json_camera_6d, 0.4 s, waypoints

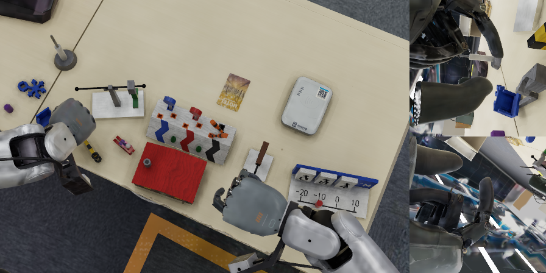R 53 100 998, -4 -45 89, -100 1 -4, 23, tips -46 149 34, -12 173 84, -19 121 31, -40 123 35, -59 115 34. L -300 -6 1208, -63 -6 77, -66 56 -50, 30, tips 44 -119 88, 41 -155 120, 16 -111 61, -1 -116 67, -23 -112 66. Camera 1228, 0 -28 -96
{"right": {"position": [0.053, 0.100, 0.998], "rotation": [-0.013, 0.891, 0.453, -0.999, 0.006, -0.041], "gripper": 0.023, "thumb": [-0.046, 0.149, 0.034], "index": [-0.012, 0.173, 0.084], "middle": [-0.019, 0.121, 0.031], "ring": [-0.040, 0.123, 0.035], "little": [-0.059, 0.115, 0.034]}, "left": {"position": [-0.300, -0.006, 1.208], "rotation": [0.407, 0.824, 0.394, -0.657, 0.564, -0.500], "gripper": 0.030, "thumb": [0.044, -0.119, 0.088], "index": [0.041, -0.155, 0.120], "middle": [0.016, -0.111, 0.061], "ring": [-0.001, -0.116, 0.067], "little": [-0.023, -0.112, 0.066]}}

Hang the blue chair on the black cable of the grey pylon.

{"right": {"position": [0.052, 0.101, 0.998], "rotation": [-0.010, 0.891, 0.453, -0.999, 0.010, -0.042], "gripper": 0.026, "thumb": [-0.045, 0.150, 0.034], "index": [-0.012, 0.172, 0.084], "middle": [-0.019, 0.121, 0.031], "ring": [-0.040, 0.123, 0.035], "little": [-0.059, 0.115, 0.034]}, "left": {"position": [-0.305, -0.001, 1.217], "rotation": [0.422, 0.815, 0.398, -0.632, 0.579, -0.515], "gripper": 0.035, "thumb": [0.044, -0.120, 0.087], "index": [0.041, -0.154, 0.120], "middle": [0.016, -0.111, 0.061], "ring": [-0.001, -0.116, 0.067], "little": [-0.023, -0.112, 0.066]}}
